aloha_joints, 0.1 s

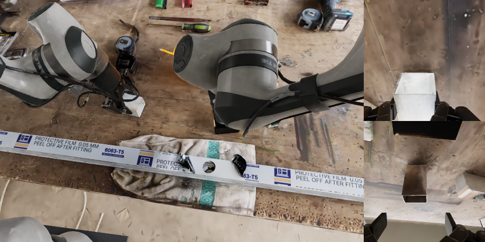R joints 149 -45 -108 -129 -78 87 -22, 449 -179 112, 21 -68 -71, 96 29 0, 89. L joints 23 20 -24 -141 -28 153 -54, 450 243 29, -5 -34 -94, 98 -18 1, 52. Camera 77 7 698, 44 9 -89, 12 -99 -5
[0.406, 0.345, -0.414, -2.469, -0.496, 2.673, -0.939, 0.59, 2.602, -0.780, -1.893, -2.254, -1.357, 1.515, -0.387, 1.00]

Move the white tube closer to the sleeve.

[0.406, 0.345, -0.414, -2.469, -0.496, 2.673, -0.939, 0.21, 2.602, -0.780, -1.893, -2.254, -1.357, 1.515, -0.387, 1.00]
